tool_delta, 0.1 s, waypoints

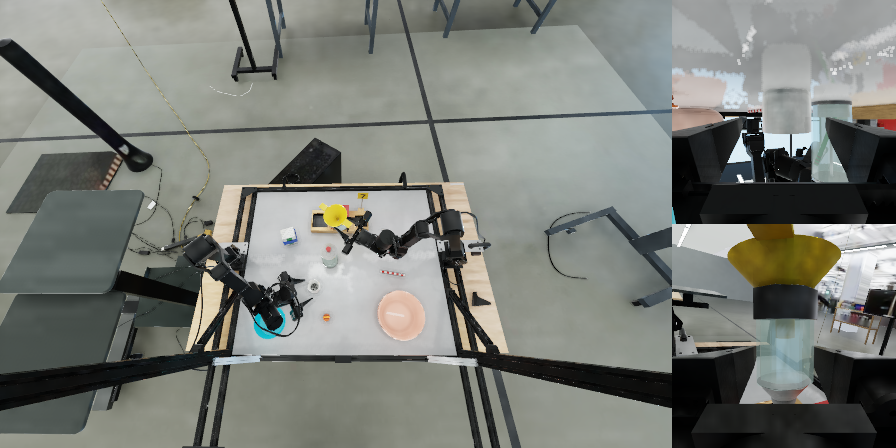R -6 841 395, -85 -14 51, 53 -17 83, 48. L -146 991 168, 80 47 38, -42 -1 91, 76. Camera 1026, -2 91 42, 100 3 0

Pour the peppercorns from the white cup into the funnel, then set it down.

R500500500500500501458 L499499515500500501500
